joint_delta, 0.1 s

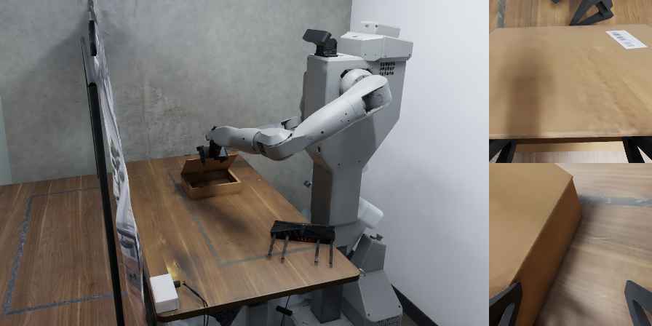R joints 13 -38 -16 78 -28 -21 49, 508 -546 45, 72 45 -52, 37 -89 -26, 87. L joints 66 4 -92 -75 47 42 25, 505 -334 168, -2 -59 -81, -100 4 -1, 88. Camera 1067 1629 908, -33 -88 -34, -94 35 0

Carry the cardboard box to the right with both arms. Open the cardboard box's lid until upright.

R500500499501499501500502 L469495539502509435478501
